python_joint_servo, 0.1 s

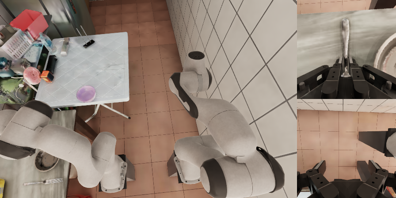R joints 0 -40 1 -154 0 111 44, 319 -245 307, -5 -1 -100, -100 -3 5, 85. L joints 66 26 0 -128 -21 140 129, 226 680 27, 13 -28 -95, -99 -3 -13, 11. Camera -146 4 1164, 48 -3 -88, -10 -100 -2
right.servo_j([0.005, -0.701, 0.018, -2.694, -0.002, 1.945, 0.776])
right.gripper.move(0.085)
left.servo_j([1.154, 0.456, 0.005, -2.231, -0.374, 2.439, 2.253])
left.gripper.move(0.011)

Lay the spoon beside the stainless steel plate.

left.servo_j([1.153, 0.459, 0.002, -2.235, -0.363, 2.442, 2.274])
left.gripper.move(0.000)
